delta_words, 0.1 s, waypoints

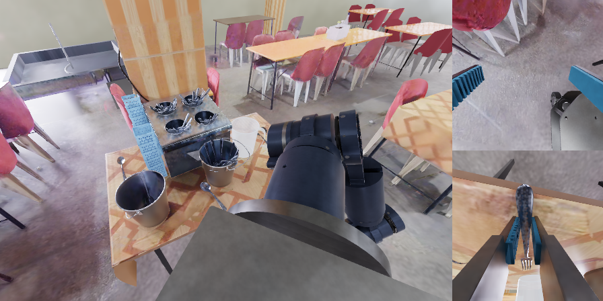R 297 746 611, -23 93 29, -79 -1 -62, 13. L -412 730 -352, -48 85 22, 41 0 91, 92. Base. Head -66 42. Camera 765, 0 67 74, 100 1 0

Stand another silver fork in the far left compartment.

R right 5 up 16 near 3 cw 1 tipright 1 close 8 L down 1 tipaway 0 close 1 B500500500 E502500
